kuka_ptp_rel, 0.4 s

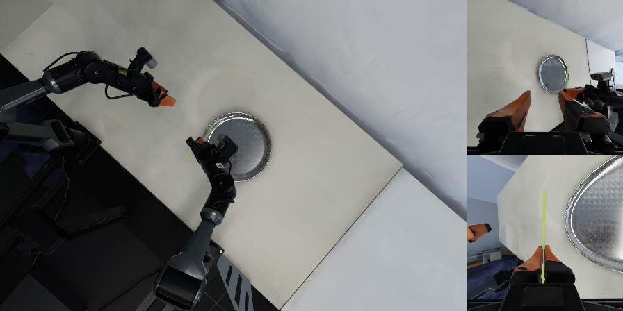R joints 10 88 -47 67 41 -27, 287 -62 158, 25 69 -68, 1 -70 -71, 3. L joints -20 86 -67 -35 49 3, 321 89 238, 33 -56 -76, -14 -83 55, 52. Camera 269 -214 1057, 6 5 -100, 65 -76 0

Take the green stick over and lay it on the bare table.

R: PTP_REL {A1 0.40, A2 0.09, A3 0.10, A4 1.02, A5 -0.67, A6 -0.86}
R: GRIP(0.0)
L: PTP_REL {A1 -1.92, A2 19.18, A3 -17.18, A4 -12.79, A5 8.76, A6 6.18}
L: GRIP(36.2)
